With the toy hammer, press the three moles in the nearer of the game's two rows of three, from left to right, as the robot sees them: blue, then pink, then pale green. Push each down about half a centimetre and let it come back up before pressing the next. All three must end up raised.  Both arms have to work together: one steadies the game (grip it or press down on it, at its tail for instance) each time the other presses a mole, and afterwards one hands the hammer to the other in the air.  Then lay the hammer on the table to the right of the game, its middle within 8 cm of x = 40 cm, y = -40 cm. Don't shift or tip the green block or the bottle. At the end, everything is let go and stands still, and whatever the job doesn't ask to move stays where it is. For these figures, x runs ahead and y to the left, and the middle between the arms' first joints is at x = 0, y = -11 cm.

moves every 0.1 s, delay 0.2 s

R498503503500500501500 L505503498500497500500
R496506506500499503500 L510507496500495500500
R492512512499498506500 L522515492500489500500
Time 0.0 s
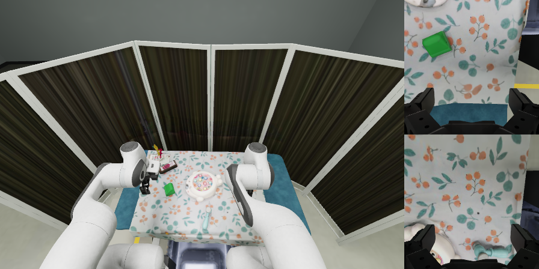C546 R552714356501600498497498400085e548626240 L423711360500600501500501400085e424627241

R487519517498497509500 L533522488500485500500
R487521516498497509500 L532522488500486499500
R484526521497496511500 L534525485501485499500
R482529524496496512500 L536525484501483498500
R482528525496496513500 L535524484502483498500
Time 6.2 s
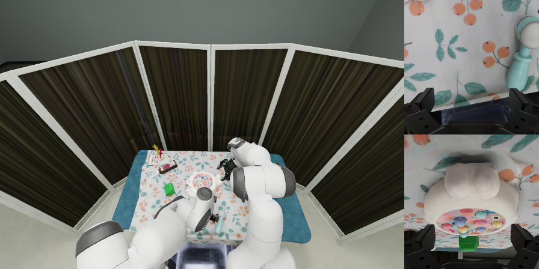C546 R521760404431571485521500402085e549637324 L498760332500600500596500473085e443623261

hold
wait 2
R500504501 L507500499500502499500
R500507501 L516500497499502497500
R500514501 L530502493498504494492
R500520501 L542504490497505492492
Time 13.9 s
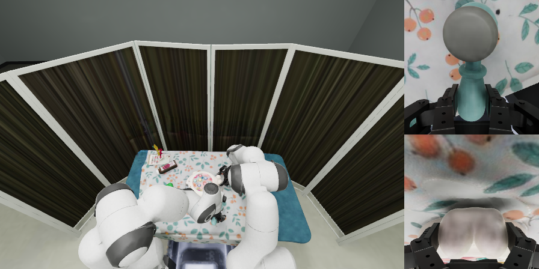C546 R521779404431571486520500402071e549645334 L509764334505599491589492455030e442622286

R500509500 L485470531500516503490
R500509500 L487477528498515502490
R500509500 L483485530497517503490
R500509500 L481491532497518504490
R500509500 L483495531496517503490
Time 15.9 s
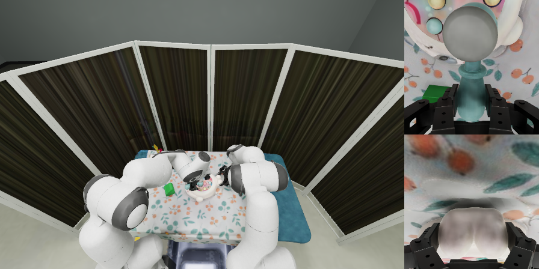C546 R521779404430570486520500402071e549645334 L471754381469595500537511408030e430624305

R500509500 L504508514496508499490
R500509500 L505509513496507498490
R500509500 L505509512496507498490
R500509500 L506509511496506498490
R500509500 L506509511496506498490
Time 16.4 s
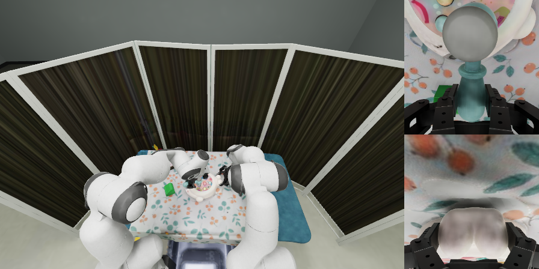C546 R521779404430570486520500402071e549645334 L468754384467594500531511406030e428625308

R500509500 L506509510497506498490
R500509500 L508509508497505498490
R500509500 L510508506497504498490
R500509500 L511508505497504498490
R500509500 L511507505497504497490
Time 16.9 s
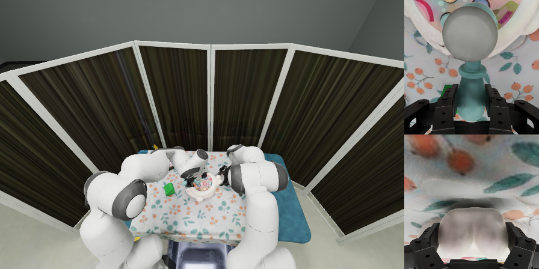C546 R521779404430570486520500402071e549645334 L466755386466594501528511405030e427626310

R500509500 L511507505497503497490
R500509500 L509507504497503497490
R500509500 L506506503497502498490
R500509500 L504505501
R500509500 L502502501
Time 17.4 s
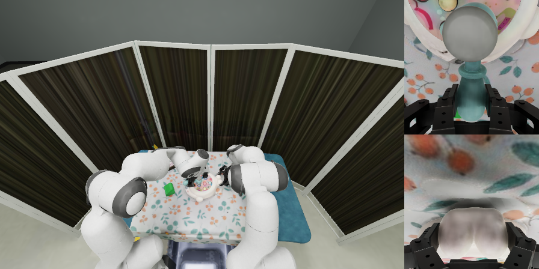C546 R521779404430570486520500402071e549645334 L469756387468595500525509404030e426627312

R500509500
R500509500 L499497500e506497494
R500509500 L498496499e506496493
R500509500 L498496499
R500509500 L498496498
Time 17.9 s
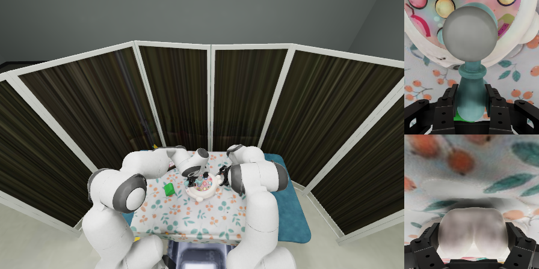C546 R521779404430570486520500402071e549645334 L470758388468595498525506403030e425629315

R500509500 L498495499
R500509500 L498496498
R500509500 L498497498
R500509500 L499498497
R500509500 L499500496
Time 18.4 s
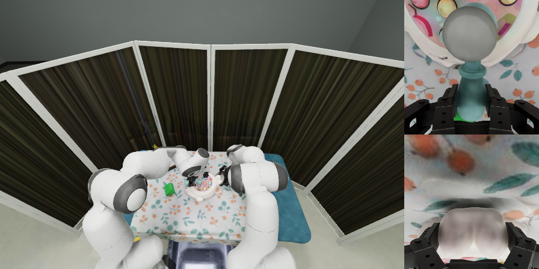C546 R521779404430570486520500402071e549645334 L469757388468595499524508403030e426629315

R500509500 L500502495
R500509500 L500502495
R500509500 L501502497
R500509500
R500509500
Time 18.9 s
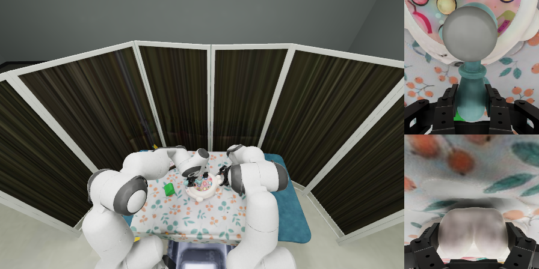C546 R521779404430570486520500402071e549645334 L469757387467594499524508403030e426628313

R500509500
R500509500
R500509500
R500509500
R500509500 L498502500502500501490
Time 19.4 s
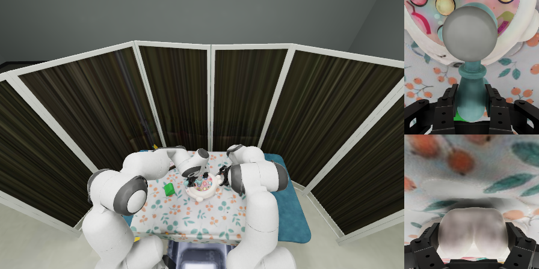C546 R521779404430570486520500402071e549645334 L469757387468595499525508403030e426628313

R500509500 L495505499503501502490
R500509500 L495509499503501502490
R500509500 L495513500503501502490
R500509500 L496520502503501503490
R500509500 L497527504503500503490
R500509500 L500524504
R500509500 L503520504
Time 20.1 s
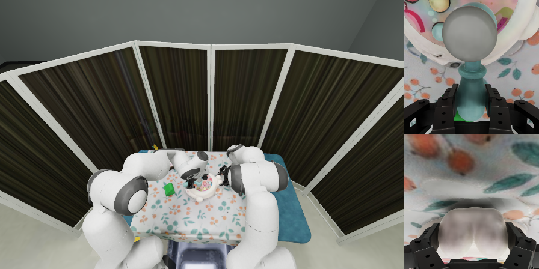C546 R521779404430570486520500402071e549645334 L468760386467594500524509403030e427628313

R500509500 L504515505
R500509500 L503512506
R500509500 L504501507
R500509500 L505490507
R500509500 L511484508
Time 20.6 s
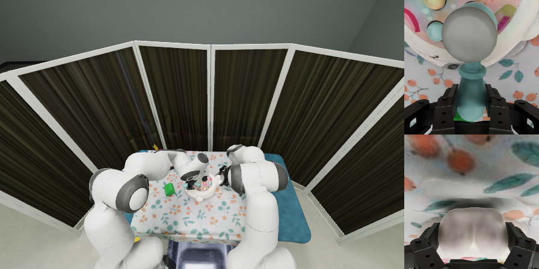C546 R521779404430570486520500402071e549645334 L467763386466594501524510403030e427629315

R500509500 L517478510
R500509500 L521479510499500502490
R500509500 L524482509499499503490
R500509500 L523491507498499503490
R500509500 L523500505497498502490
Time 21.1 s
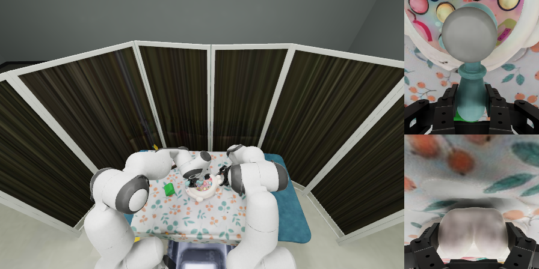C546 R521779404430570486520500402071e549645334 L472757389465594504522512403030e428629315

R500509500 L518511504497498501490
R500509500 L512519504497497500490
R500509500 L506527505498498500490
R500509500 L502532507
R500509500 L501526508
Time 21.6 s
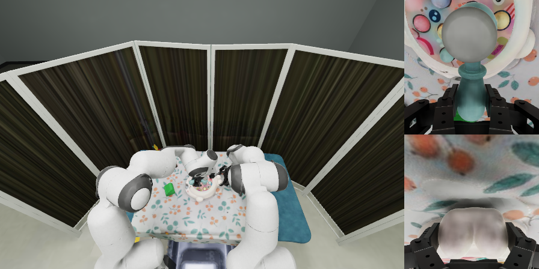C546 R521779404430570486520500402071e549645334 L478758388464593502523511403030e429631318

R500509500 L503518509
R500509500 L504510509
R500509500 L504506509
R500509500 L504496508
R500509500 L505487508
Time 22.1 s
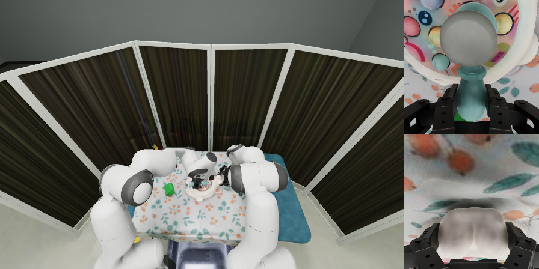C546 R521779404430570486520500402071e549645334 L477763388464593501523509403030e428633323

R500509500 L510480508
R500509500 L514476507500499502490e508498496
R500509500 L518478506e510501500
R500509500 L522482504498499503490
R500509500 L521490502498499503490
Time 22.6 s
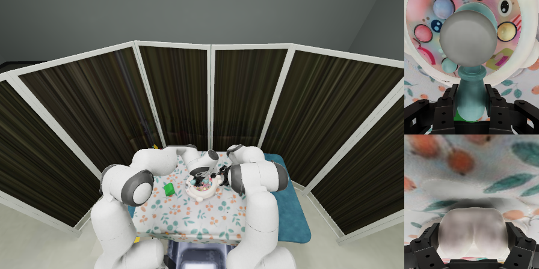C546 R521779404430570486520500402071e549645334 L480759391464593503523512403030e429634323

R500509500 L519498501497498502490
R500509500 L513509500496497501490
R500509500 L508516500496497500490
R500509500 L503524501496497500490
R500509500 L501529502497498500490
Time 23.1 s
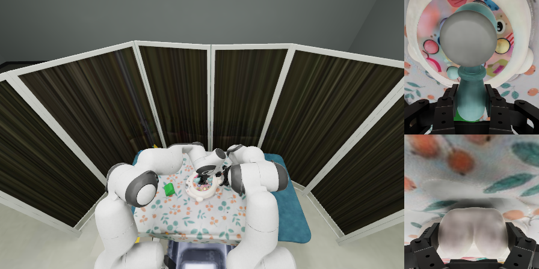C546 R521779404430570486520500402071e549645334 L487756392461592504521513403030e433635324

R500509500 L501522503
R500509501 L503514505
R500509500 L503507506
R500509500 L503503506
R500509500 L503495505
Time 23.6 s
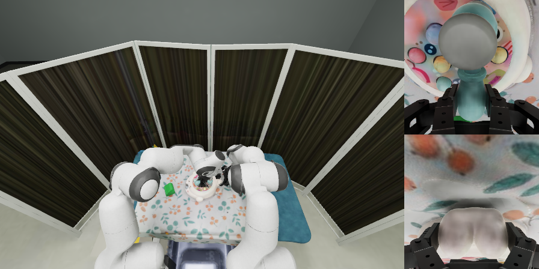C546 R521779404430570486520500402071e549645334 L487763391462592500523509403030e433638328

R500509500 L502486505
R500509500 L502480505
R500509500 L500474503
R500509500 L498474500
R500509500 L496475498
R500509501 L495481496
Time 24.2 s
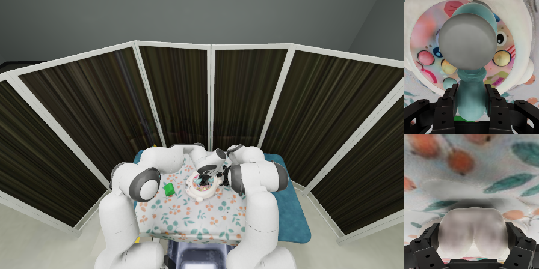C546 R521779404430570486520500402071e549645334 L489760393462593501523511403030e433638328

R500509500 L494485494
R500509500 L494489494
R500509500 L495491493497499500490
R500509500 L495491493497499500490
R500509500 L495491493497499500490
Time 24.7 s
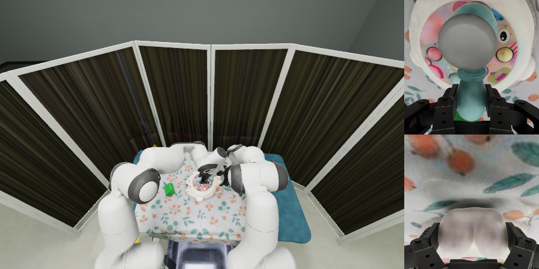C546 R521779404430570486520500402071e549645334 L489757394461592503523513403030e433637326

R500509500 L496491494
R500509501 L496493496
R500509501 L498496497
R500509500 L499499497
R500509500 L499502497
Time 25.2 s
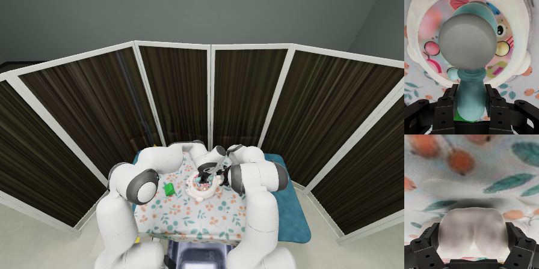C546 R521779404430570486520500402071e549645334 L488754393461592501524510403030e433636325

R500509501 L499503498
R500509500 L499502499
R500509500
R500509500
R500509501
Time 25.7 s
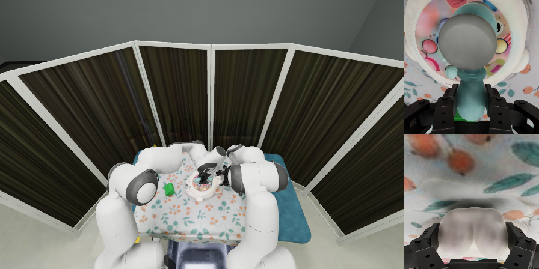C546 R521779404430570486520500402071e549645334 L487755392461592500523510403030e433635325

R500509501
R500509500
R500509501
R500509500
R500509501
R500504500500499499514 L502501501501500499490
R500500501500499499514 L504501500501500498490
R500495500500499499514 L506501499501501496490
R501490501500499499510 L507501498501501495490
R502477501 L510501496501501493490
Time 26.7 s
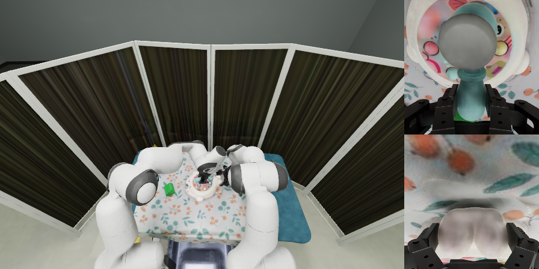C546 R521779403430570486520500402080e549645334 L488755392462593501523510403030e433635325

R503465501 L512500494502501492490
R506451498499499500500 L517500494502502491490
R511442494 L519500494502502491490
R514446490498499500500 L518500495501502492490
R522450484498500502500 L527500498501502491490
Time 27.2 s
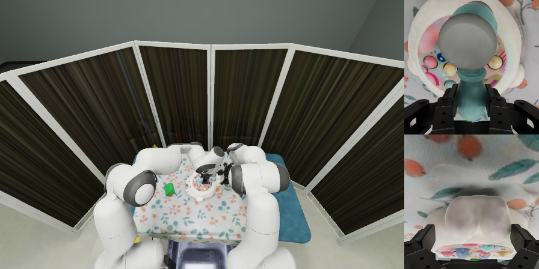C546 R521770405430570487520501402085e550642330 L494755392473596504523511403030e432634323

R526457479497500503500 L533500500502502491490
R524468479497500502500 L530500501501501492490
R523474480497499502500 L531502501500501494490
R519479482497498502500 L530504502499500495490
R516481483498498502500 L532505503499499496490
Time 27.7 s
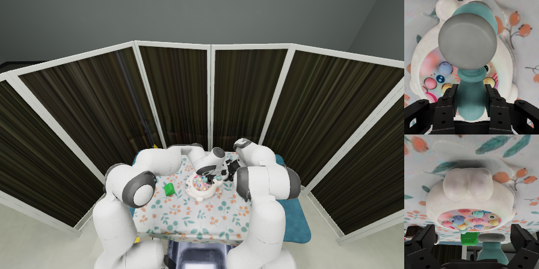C546 R527758402427567488518502402085e552636323 L502754392482598508522512403030e432634322

R513484486498498501500 L529506504499499496490
R511486487499497500500 L527507506498499496490
R509487488499497500500 L524508507498499497490
R508487489499496500500 L522508508498499497490e507514517
R509488489499497500500 L521508508499499497490e508513516
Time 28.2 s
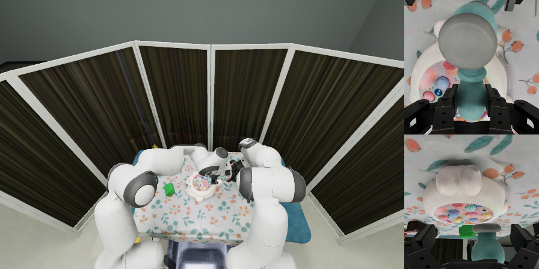C546 R530754399424564488516500401085e554634321 L509753391486599509521512403030e433634323

R509488489500497499500 L519508507
R508489490500497499500 L519508505
R507489490500497499500 L519508505498498498490
R506490491500496499500 L518508505498498498490
R506491491500496499500 L515508505498498498490
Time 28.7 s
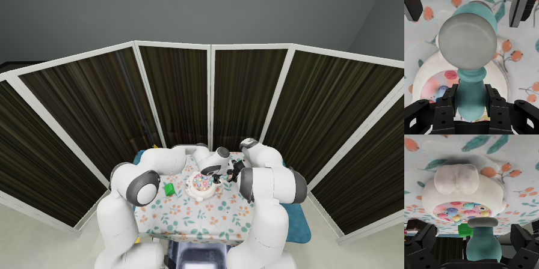C546 R531753399424564488516500401085e555633320 L513754392488599510521512403030e434636325

R506491492500496499500 L512508505
R506491492500497499500 L510508504
R505492494 L510508504
R504494496 L510508503
R502497497 L509508503
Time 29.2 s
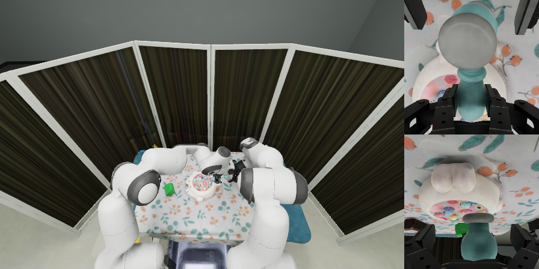C546 R532752397425564486518500402085e555633319 L514754393489599510522512403030e435637326

L506506502
L503503502
R499502500
R499502501 L497497501
R499502502 L497497501
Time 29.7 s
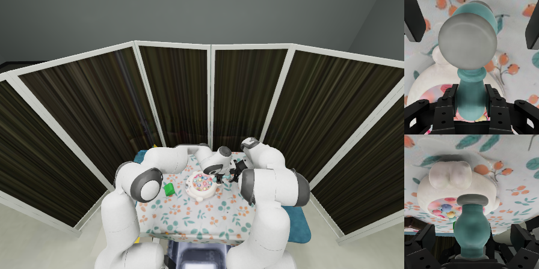C546 R533751396425564486519500402085e555632317 L518756393491599507523509403030e436639329

R500501502 L497497500
R500501502 L497497500
R500501502 L497497500
R500501502 L497497500
R500501502 L497497500
R500501502 L497497500
R500501502 L498498499
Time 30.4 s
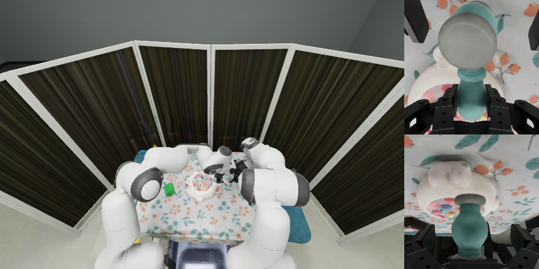C546 R533751396425564486519500402085e555632317 L517756394490599507523509403030e436639329

R500501502 L498499498
R500501502 L498500498
R500501502 L499501498
R500501502 L499502498
R500501502 L499502498
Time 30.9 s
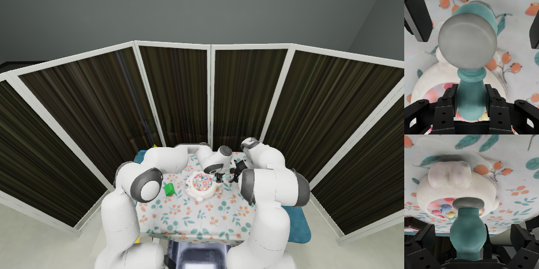C546 R533751396425564486519500402085e555632317 L517755394490599508523510403030e436639329

R500501502
R500501502
R500501502
R499501501
R499501501
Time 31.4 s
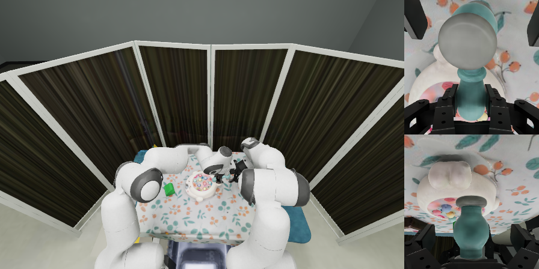C546 R533751396425564486519500402085e555632318 L517756393489599508523510403030e436639328

R500502502499500500480
R500502503500500500480
R500501503500500500460
R499501502500500500460
R499500501500500500460
R499499500500500500460
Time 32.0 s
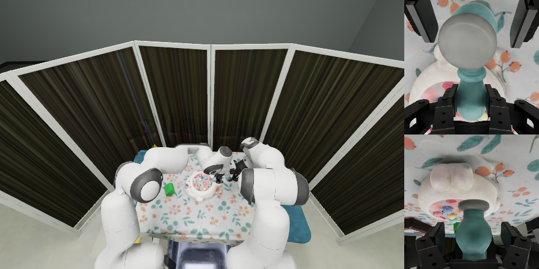C546 R533751397425564486519500402057e555632318 L517756393489599508523510403030e436639328

R499499501500500500464
R499499501500500500464
R499499501500500500464
hold
hold
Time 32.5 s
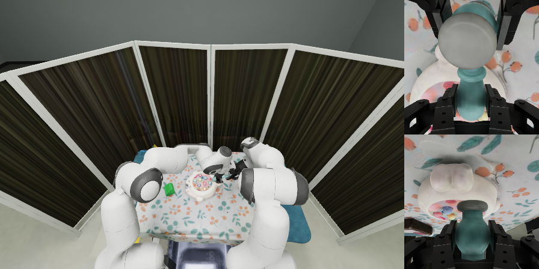C546 R533752397425565485519500402035e555633319 L517756394490599508523511403030e436639328

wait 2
L501500499499501500522
L501500499499501500522
L501500499499501500522
L501500499499501500516
hold
R501501498 L498501501
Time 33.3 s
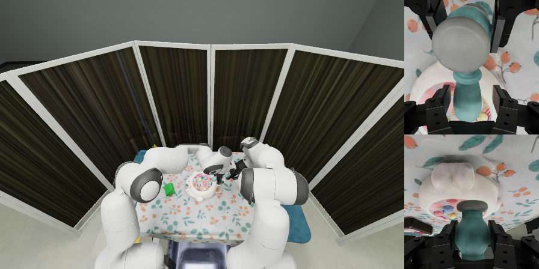C546 R532751398425565485520501402035e555633319 L517755393490599508523510403051e436639328

R502501498 L498501502
R502501498 L498501501
R501501498
R501500498
R501500498
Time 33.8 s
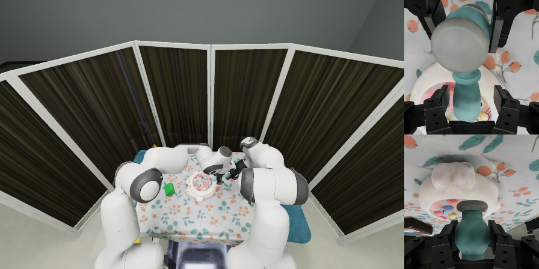C546 R532751398425565485519500402035e555633319 L517755394490599508522510403052e435639328

R501500498
R506501496 L498494498500499500533
R509502494 L495486497500499500533
R518505488 L489473494500499500533
R525507483 L484460491500500501520
R523506483 L483461491501500501507
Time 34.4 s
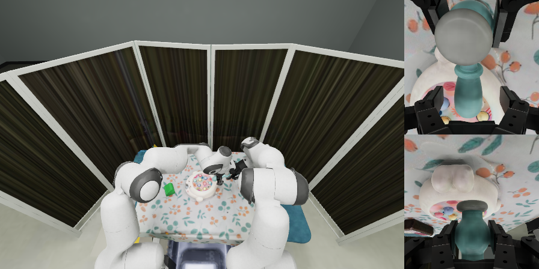C546 R535752397425565486518499402035e555633319 L517754393491599507523509403078e435637327

R528506480 L482463490
R532507476502498502490 L483468489
R532507476502497502490 L485474488
R535508474502497502490 L488479490
R536510473502497502490 L490483492
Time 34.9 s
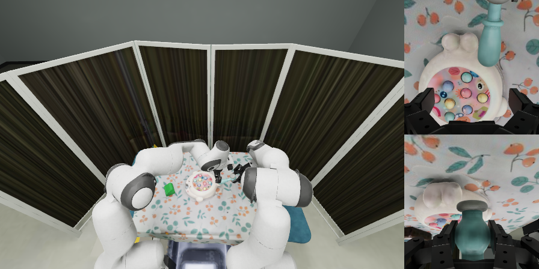C546 R544755392426566486517498401035e558633318 L513743392491599507522509403085e432632320

R535511474502497502490 L491486493
R534516474502497502490 L493490493
R533522475502497502490 L494493494
R529523477501497502490 L496495495
R524527480501497502490 L497496495
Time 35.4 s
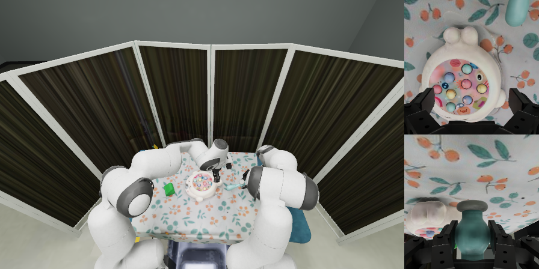C546 R560760383426566487516499401035e563634319 L510738391491599508522510403085e432629315

R518527484501497502490 L497496495
R514525488502497502490 L497496496
R510519492502497501490 L497496498
R509517496503497501490 L498497499
R508514499503497501490
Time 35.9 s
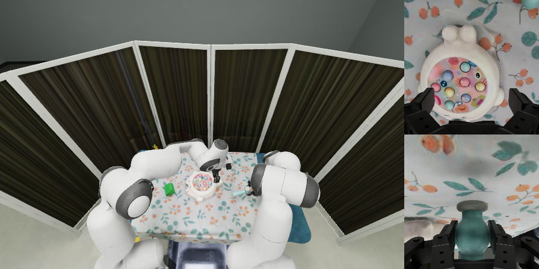C546 R566769377425565486516498401035e566637322 L510738390490599508523510403085e432628314

R508513501503498501490
R507513502503498500490
R507512502503498500490
R506512502504498501490
R505511502504498501490
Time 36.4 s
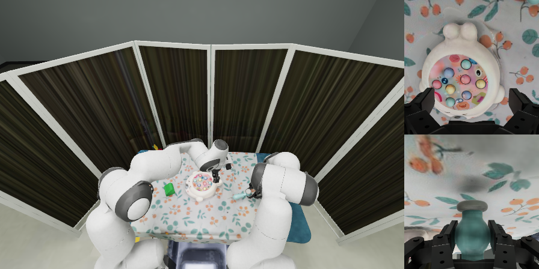C546 R568774375425565485517497401035e568640325 L509737390490599509523511403085e433628312

R505511503504498501490
R504508504503499501490
R503505505503499501490
R502503506504499501490
R502502506504499501490
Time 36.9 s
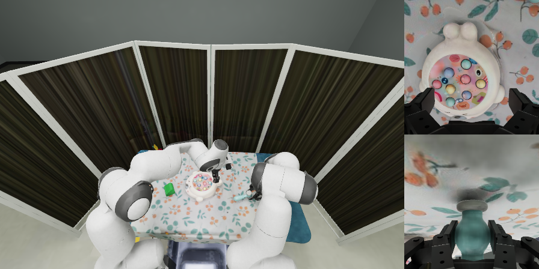C546 R570777374425565485517497402035e568641327 L509737390490599509523511403085e433628312

R501502505504499501490
R501502505504499501490
R501502505503499501490
R500501504
R499501503
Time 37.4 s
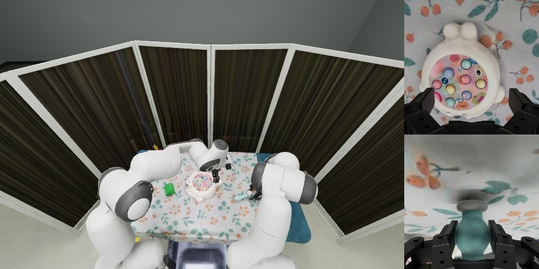C546 R570777374426565485518499402035e569641327 L509737390490599509523511403085e433628312

R498501502
R498500502
hold
hold
L501499501
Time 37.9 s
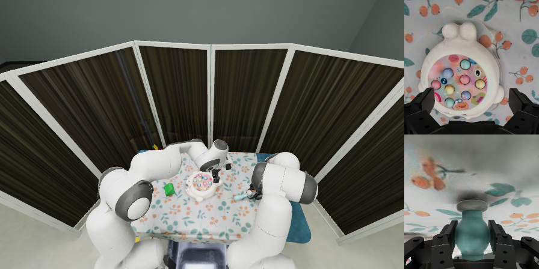C546 R570777375425565486519500402035e569642327 L509737390490599508523510403085e432628312

L501499501
L501499501
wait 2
R500500499500500500521
R500500499500500500521
R500500499500500500521
R500500499500500500516
hold
